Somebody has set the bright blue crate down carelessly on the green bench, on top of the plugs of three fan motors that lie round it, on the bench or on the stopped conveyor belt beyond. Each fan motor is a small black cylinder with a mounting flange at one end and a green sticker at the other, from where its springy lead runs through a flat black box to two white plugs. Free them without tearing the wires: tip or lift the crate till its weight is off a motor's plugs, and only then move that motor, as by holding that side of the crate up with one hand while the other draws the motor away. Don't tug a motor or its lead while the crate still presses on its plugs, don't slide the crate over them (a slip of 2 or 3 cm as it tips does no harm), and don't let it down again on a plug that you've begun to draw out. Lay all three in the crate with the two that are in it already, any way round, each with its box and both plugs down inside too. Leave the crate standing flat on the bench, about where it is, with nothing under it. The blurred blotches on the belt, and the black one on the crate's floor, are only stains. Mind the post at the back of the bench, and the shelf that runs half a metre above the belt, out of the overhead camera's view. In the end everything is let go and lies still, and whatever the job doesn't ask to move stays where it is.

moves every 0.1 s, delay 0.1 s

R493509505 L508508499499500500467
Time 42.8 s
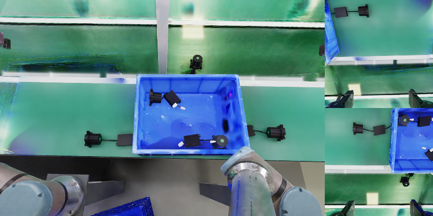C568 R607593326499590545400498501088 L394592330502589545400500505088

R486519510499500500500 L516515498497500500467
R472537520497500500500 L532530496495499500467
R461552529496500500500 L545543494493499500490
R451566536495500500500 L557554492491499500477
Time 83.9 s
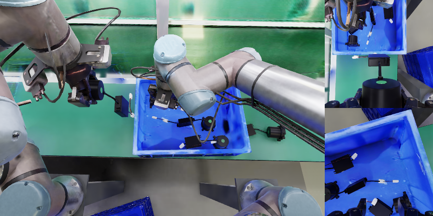C568 R511666321501600499406501534055 L458617307499600499500499400058

R615495501501530501500 L612518494
R615495501501530500500 L611523497
R615496501500530500500 L610527498
R615497500500530500500 L609529500
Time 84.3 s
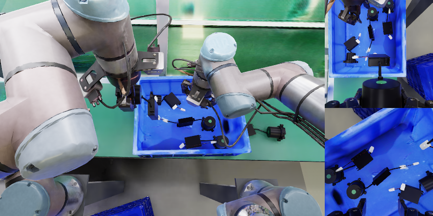C568 R536665322500600500416500554055 L481621306499600499501499400058

R615498500500530500500 L609531501
R615503498500530500500 L608533501
R615507496500530500500 L608534502
R613516492500531500534 L602544501
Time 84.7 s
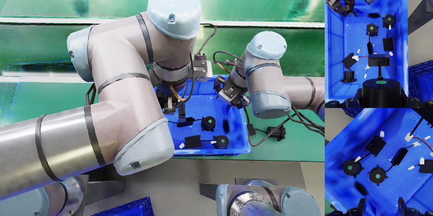C568 R563664322500600499432500573055 L507628306499600499501499400058

R612522488500531500534 L597553502
R609532484501531500534 L571571501
R606539481501531500533 L547586501
R602547477501531500520 L515595500
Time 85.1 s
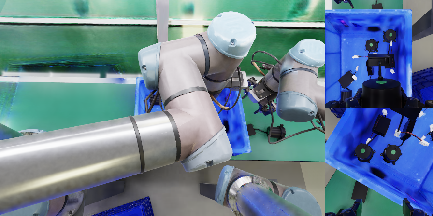C568 R594670319500600500456500590082 L531643306500600499501499400058

R598554474500530500505 L489600499
R595558472500530500500 L465598499
R592561470500529500500 L449594499
R589561470500528500500 L440591499
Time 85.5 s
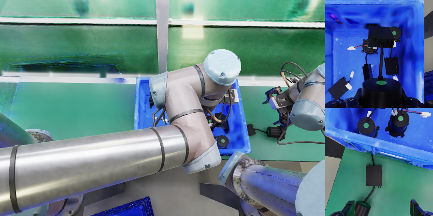C568 R617684313500600500480500598088 L528666306500600499501499400058

R585560471500527500500 L435588499
R572551475500523500500 L438587499
R560542479500520500500 L442586499
R541529485500514500500 L450584499
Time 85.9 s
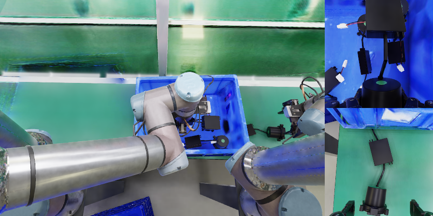C568 R637697307500600500501500600088 L514687306500600500501500400058

R525518491500509500500 L456583499
R514509495500505500500 L467577499
R507504498 L476572499
R504501499 L485560500
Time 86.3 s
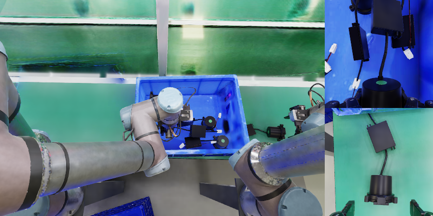C568 R642702305499600500508500600088 L504707306500600500501500400058

R502500500 L491550500
L495534500
L497522500
L498512500
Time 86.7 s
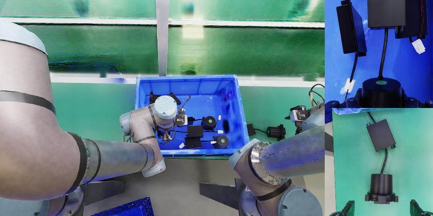C568 R643702304499600500509500600088 L502717306500600500501500400058

L499506500
L499503500
hold
hold
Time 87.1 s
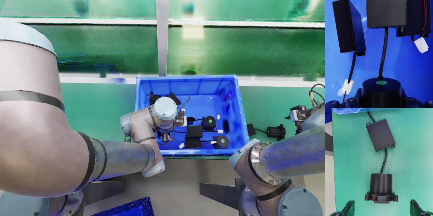C568 R643702305499600500509500600088 L502719306500600500501500400058

hold
hold
hold
hold
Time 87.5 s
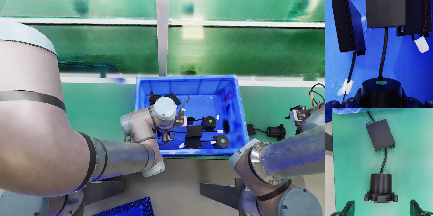C568 R643701305500600500509500600088 L502719306500600499501499400058

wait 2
L500500500501499500518
L500500500501499500518
L500500500501499500518
L501499500500500500518
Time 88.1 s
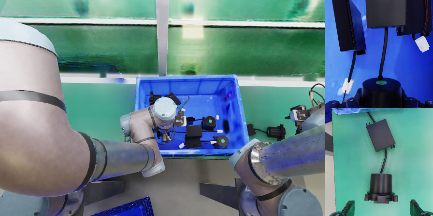C568 R643701305500600500509500600088 L502719306499600500501500400058

L501499500500500500518
hold
hold
hold
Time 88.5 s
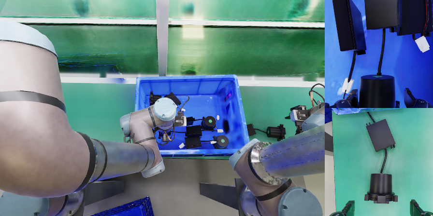C568 R643701305500600500509500600088 L502719306499600500501500400076

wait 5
L500489500
L500477500
L500454500
L500434500
L500416500
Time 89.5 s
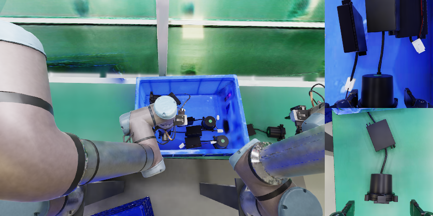C568 R643702305499600500509500600088 L502712306499600500501500400076

L499404500
L503398502500502500500
L507395504500505500500
L525404512500515499479
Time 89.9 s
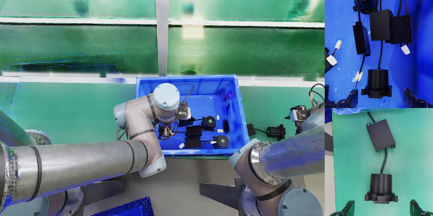C568 R643702305499600500509500600088 L503689306499600500500500400076

L542413520500524499479
L561436528500534499479
L575455535501542499490
L584474539501546500489
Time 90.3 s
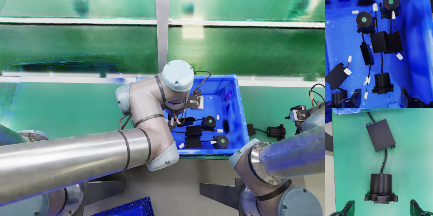C568 R643702305499600500509500600088 L512672310500600500483500401060

L589487541501549500500
L592495543501551500500
L593499543501551500500
L593501544501552500500
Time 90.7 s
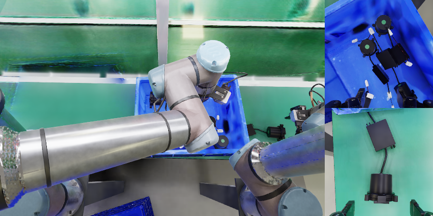C568 R643702305499600500509500600088 L533666319501600500446501416055

L593502544501552500500
L593502544501552500500
L593502544501552500500
L590502542501549500500
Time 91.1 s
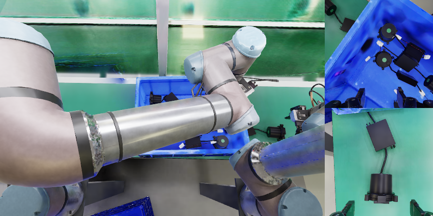C568 R643702305499600500509500600088 L556666330502600501415502447055

L586503540501547500500
L572503533500540500500
L559503527500533500500
L539503519500523500500
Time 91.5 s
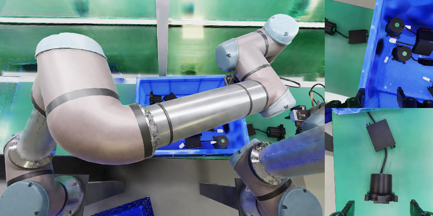C568 R643702305499600500509500600088 L578666340502600501401502487055

L524503512500514500500
L512503506500507500500
L506503503500503500500
L502503501
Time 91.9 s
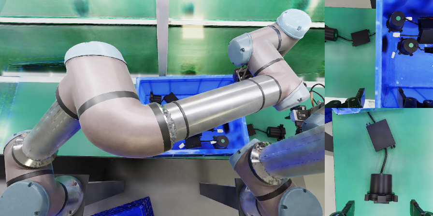C568 R643702305499600500509500600088 L584666342503600500400503498055

L501503501
L500503501
L500502500
hold
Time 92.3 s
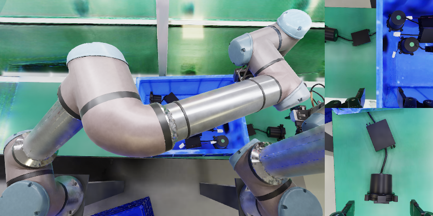C568 R643702305499600500509500600088 L585667343503600500400503499055

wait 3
L500509500
L501518500
L501533500
L502545500
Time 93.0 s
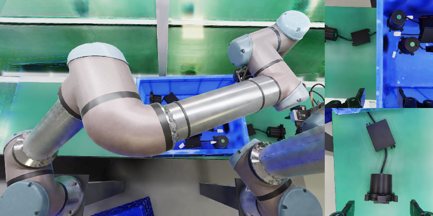C568 R643702305499600500509500600088 L585668343503600500400503498055

L502552500
L502556500
L501553500
L501549499
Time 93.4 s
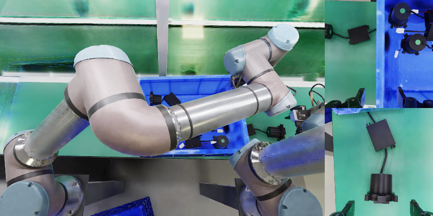C568 R643702305499600500509500600088 L585680343503600500400503498055

L501541499
L501534499
L501524499
L500515500
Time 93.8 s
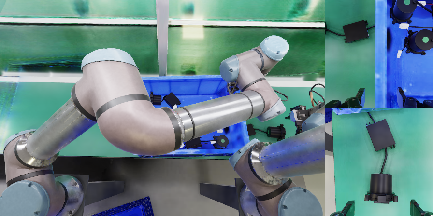C568 R643702305499600500509500600088 L585691343503600500400503498055

L500509500
L500505500
L500503500
hold
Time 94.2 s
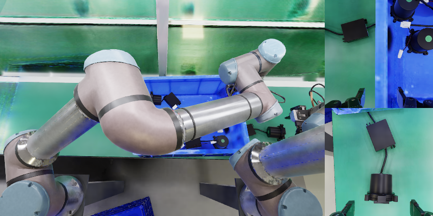C568 R643702305499600500509500600088 L585692343503600500400503498055

hold
hold
hold
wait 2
L500499500500501500460
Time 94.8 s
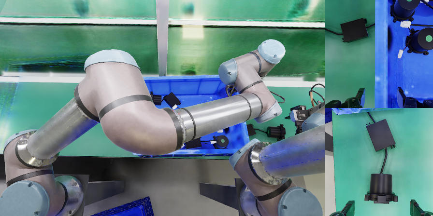C568 R643702305499600500509500600088 L585693343503600500400503498055

L500499500500501500460
L500499500500500500460
hold
L500499500500500500460
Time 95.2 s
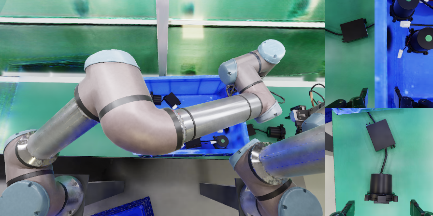C568 R643702305499600500509500600088 L585693343502600500400502499038

L500499500500500500470
L500499500500500500482
L500499500500500500482
L500499500500500500482
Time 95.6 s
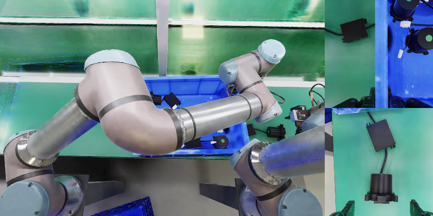C568 R643702305499600500509500600088 L585693343503600500400503499019

hold
L500500500
L500500500
L500500500
R493511500500501500500 L498496500
R486521500500503500500 L497492500500500498490
R483537501500503500500 L495486500500500497490
R483550501500503500500 L493480500500500495490
R487556500 L493473501500500493490
R491558500 L492469501500500492490
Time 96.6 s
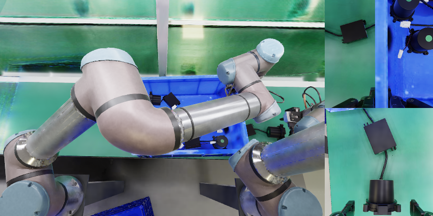C568 R639711305500600500511500599088 L584690343505600500400505499019

R494551500 L491468501500500492490
R496544500 L490468501501500492490
R497530500 L491472501501500493490
R498519500 L492475501501500494490
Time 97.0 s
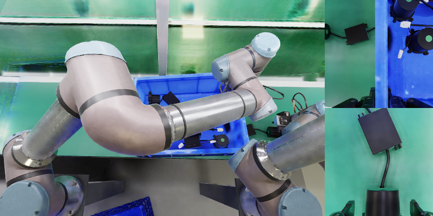C568 R638721305500600500512500599088 L582685343510600500400510499019

R499511500 L495481501500500495490
R499505500 L497487501500500497490
R500503500 L499491501
L500493501
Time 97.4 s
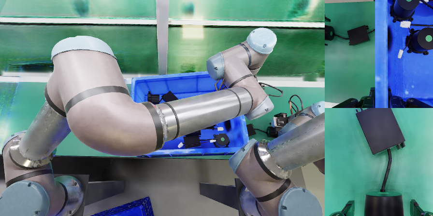C568 R638725305499600500512500599088 L580681343513599500401513499019

L501495501
L501495501
L501496501
L501496501
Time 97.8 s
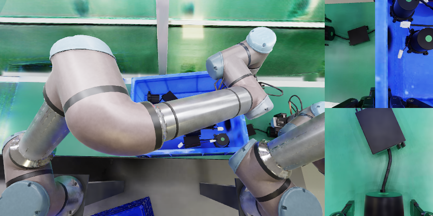C568 R638726305500600500512500599088 L580680343514599500401514499019

L501497500
L501498500
hold
hold
